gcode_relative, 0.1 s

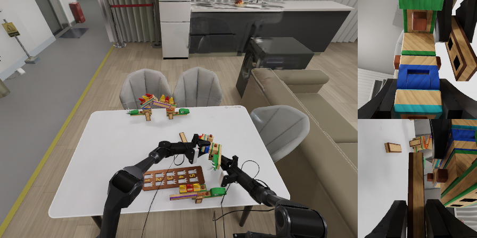R 339 -216 162, 85 46 -25, 33 -10 94, 16. L 391 -145 209, 14 -97 -21, -34 15 -93, 31. Camera -68 23 907, 69 -3 -72, -5 -100 0

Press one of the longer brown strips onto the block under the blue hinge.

T1 G91 G1 X0.0 Y0.0 Z0.0 A0.0 B0.0 C0.0 S0.0
T2 G91 G1 X0.0 Y0.0 Z0.0 A0.0 B0.0 C0.0 S0.0
